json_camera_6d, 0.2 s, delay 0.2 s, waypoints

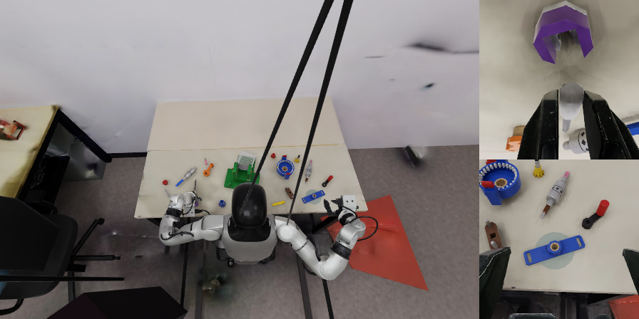R 416 181 935, -7 -43 90, 100 -8 4, 82. L -244 196 1142, 0 8 100, -100 4 0, 16. Camera 1119, -1 -49 -87
{"right": {"position": [0.416, 0.181, 0.935], "rotation": [-0.060, -0.901, -0.430, 0.996, -0.084, 0.038], "gripper": 0.082}, "left": {"position": [-0.244, 0.196, 1.142], "rotation": [0.036, 0.996, -0.083, -0.999, 0.036, 0.000], "gripper": 0.016}}

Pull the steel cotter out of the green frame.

{"right": {"position": [0.416, 0.180, 0.935], "rotation": [-0.062, -0.903, -0.426, 0.995, -0.090, 0.047], "gripper": 0.082}, "left": {"position": [-0.248, 0.198, 1.149], "rotation": [0.036, 0.997, -0.075, -0.999, 0.036, -0.006], "gripper": 0.000}}
